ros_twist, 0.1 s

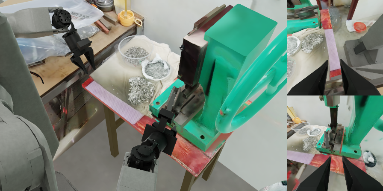R 443 -217 136, 87 23 -44, 25 -97 -1, 32. L 445 182 106, -11 -76 -65, -99 14 1, 33. Camera -7 -512 1004, 45 41 -80, 69 -73 1

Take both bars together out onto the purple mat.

right_twist: {linear: {x: 0.086, y: 0.086, z: -0.028}, angular: {x: -0.23, y: 0.53, z: 0.28}}
right_gripper: {position: 0.033}
left_twist: {linear: {x: 0.000, y: 0.000, z: 0.000}, angular: {x: 0.00, y: 0.00, z: 0.00}}
left_gripper: {position: 0.034}
